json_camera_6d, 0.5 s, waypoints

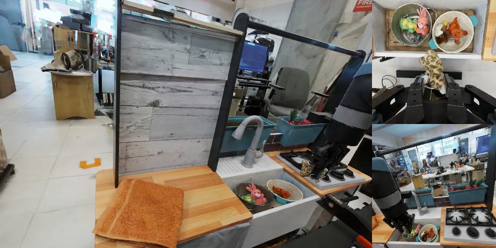R 389 139 524, -20 90 38, 89 1 45, 30. Camera 504, 15 -92 -37
{"arm": {"position": [0.389, 0.139, 0.524], "rotation": [-0.407, -0.427, 0.808, 0.891, 0.009, 0.453], "gripper": 0.030}}

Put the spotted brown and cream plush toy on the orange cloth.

{"arm": {"position": [0.225, 0.138, 0.567], "rotation": [-0.690, -0.436, 0.578, 0.700, -0.201, 0.685], "gripper": 0.000}}
